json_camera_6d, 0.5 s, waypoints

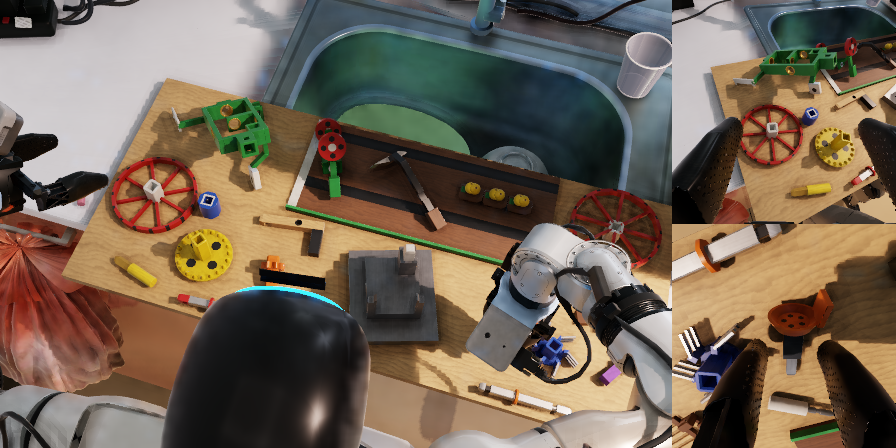R 199 125 861, -6 55 83, -80 -52 29, 35. L -284 -67 787, 63 -30 71, 74 50 -45, 78. Camera 860, 0 -47 -88
{"right": {"position": [0.199, 0.125, 0.861], "rotation": [-0.593, 0.653, -0.471, -0.803, -0.524, 0.285], "gripper": 0.035}, "left": {"position": [-0.284, -0.067, 0.787], "rotation": [0.223, -0.808, -0.545, 0.740, 0.504, -0.445], "gripper": 0.078}}

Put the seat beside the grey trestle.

{"right": {"position": [0.200, 0.131, 0.868], "rotation": [-0.595, 0.654, -0.468, -0.802, -0.523, 0.290], "gripper": 0.000}, "left": {"position": [-0.284, -0.067, 0.787], "rotation": [0.223, -0.809, -0.544, 0.740, 0.504, -0.446], "gripper": 0.078}}
